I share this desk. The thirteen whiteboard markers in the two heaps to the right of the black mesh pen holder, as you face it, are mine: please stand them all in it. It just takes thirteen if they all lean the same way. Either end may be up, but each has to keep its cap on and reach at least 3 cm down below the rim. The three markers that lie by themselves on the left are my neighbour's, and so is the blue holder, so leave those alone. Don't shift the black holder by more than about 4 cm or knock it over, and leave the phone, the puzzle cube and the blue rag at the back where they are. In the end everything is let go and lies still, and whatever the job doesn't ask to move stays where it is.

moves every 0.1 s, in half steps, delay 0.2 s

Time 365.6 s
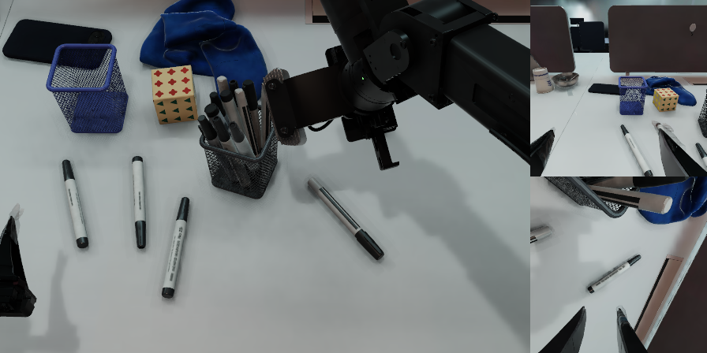C558 R524640364490586551481448584029 L425631319504499600600498496088

R535524531486558565500
R531526529485556564500
R525530531483556565500
R514536530482554564500
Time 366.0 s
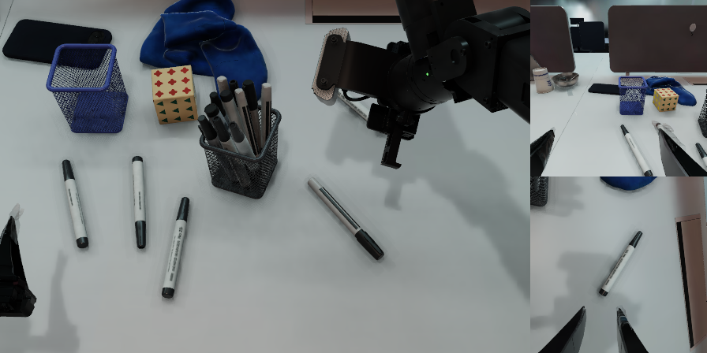C558 R534647369478584549532459585029 L425631319504499600600498496088

R504542527481552562500
R498532523485540551500
R494520518490530542500
R492506512495516525500
